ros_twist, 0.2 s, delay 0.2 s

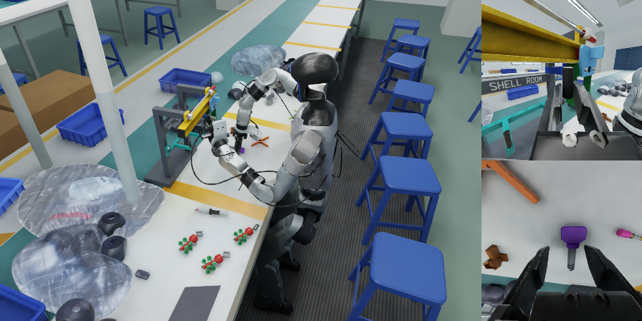R 308 -162 20, 16 0 -99, -15 99 -3, 51. L 375 -5 233, 65 -69 33, -73 -69 -1, 14. Camera -34 966 893, 22 -75 -63, -96 -28 0

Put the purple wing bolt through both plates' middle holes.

right_twist: {linear: {x: -0.040, y: 0.000, z: 0.002}, angular: {x: 0.15, y: -0.67, z: 0.00}}
right_gripper: {position: 0.052}
left_twist: {linear: {x: 0.000, y: 0.000, z: 0.000}, angular: {x: 0.00, y: 0.00, z: 0.00}}
left_gripper: {position: 0.000}
